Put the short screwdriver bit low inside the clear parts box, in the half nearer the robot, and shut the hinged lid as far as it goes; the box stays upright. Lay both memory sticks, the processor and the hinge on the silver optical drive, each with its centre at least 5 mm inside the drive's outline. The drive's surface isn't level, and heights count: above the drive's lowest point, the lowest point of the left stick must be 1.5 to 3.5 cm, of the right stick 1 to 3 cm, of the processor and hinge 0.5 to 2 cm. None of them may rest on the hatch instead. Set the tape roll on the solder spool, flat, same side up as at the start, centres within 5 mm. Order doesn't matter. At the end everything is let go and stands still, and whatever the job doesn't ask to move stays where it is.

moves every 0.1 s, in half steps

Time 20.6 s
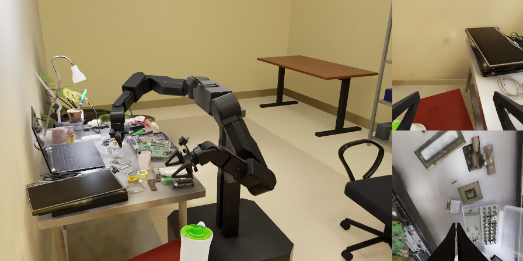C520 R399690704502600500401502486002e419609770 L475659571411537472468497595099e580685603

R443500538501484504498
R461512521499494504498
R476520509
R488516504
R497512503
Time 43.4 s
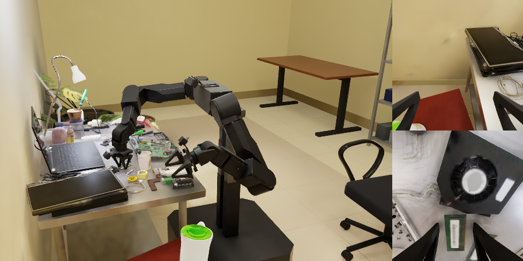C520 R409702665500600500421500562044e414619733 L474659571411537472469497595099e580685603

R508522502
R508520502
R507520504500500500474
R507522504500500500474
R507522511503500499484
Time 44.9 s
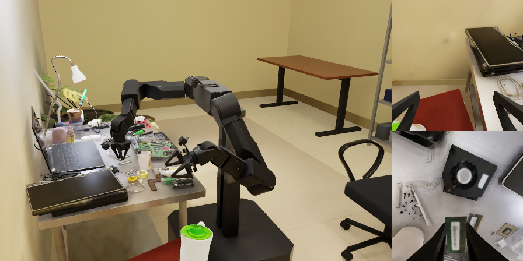C520 R408690664498600500422499562026e415612735 L474659571411537472469497595099e579685603

R510498503
R508498502
R503498503
hold
hold
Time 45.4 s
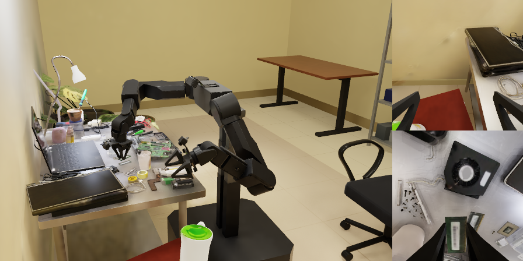C520 R409689665499600500421499561026e415611735 L474659571411537472469497595099e579685603

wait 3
R508474496498492499490
R517448493496484499490
R536418480493474502490
R550402470490468505490
R579426458490462505490
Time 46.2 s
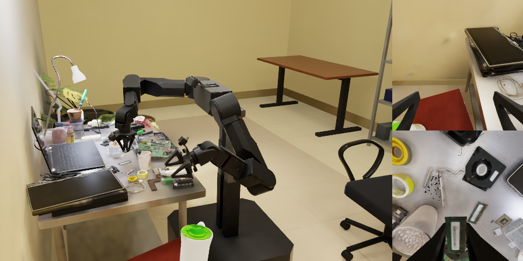C520 R417676662499600496412501547026e415604736 L474659571411537472469497595099e579685603

R599456454491460503490e510458463
R614482449493460502490e510472442
R614488449494462504490
R613498451495464503490
R612502452495464503490
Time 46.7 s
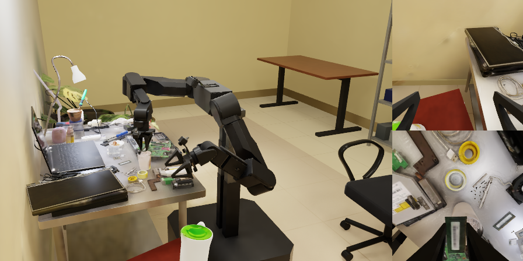C520 R442672651500600490402502520026e418600724 L474659571411537472469497595099e579685603

R612508448492464504490
R611518450493464502490
R610538454494464500490
R607550457494464500490
R598560465496466501490
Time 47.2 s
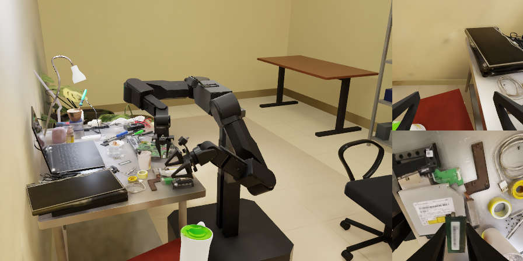C520 R466678639502598482400501491026e422605707 L474659571411537472469497595099e579685603

R590566468497468501490e528560427
R556564478500480500490e519564449
R528562486503494499490
R495546488
R493534489
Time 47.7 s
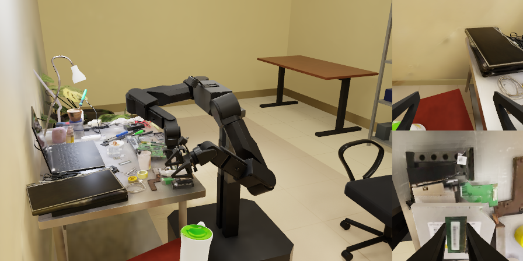C520 R476689636505598482402501479026e425615698 L474659571411537472469497595099e579685603

R499520489e504526493
R501514492e502520494
R502508494
R496502492
R496502492
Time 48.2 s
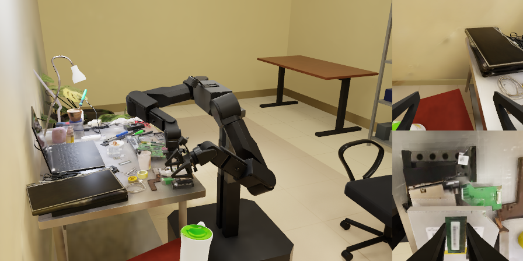C520 R476692635504598482402500479026e426618697 L474659571411537472469497595099e579685603

R496502492
R497502495
hold
hold
hold
hold
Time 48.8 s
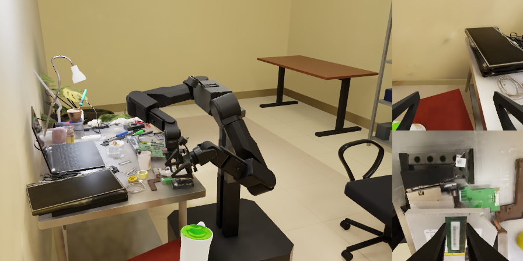C520 R476692634504598482402500479026e426618697 L474659571411537472469497595099e579685603

R500500500500500500514
R500500500500500500511
R500500500500500500508
hold
hold
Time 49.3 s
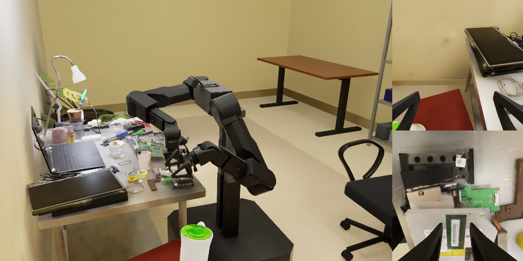C520 R476692634504598482402500479035e426618697 L474659571411537472469497595099e579685603

hold
R496474507
R489446513
R458430533501518498500
R426434554503534499500e462470584
R409446567505538497500e459476600
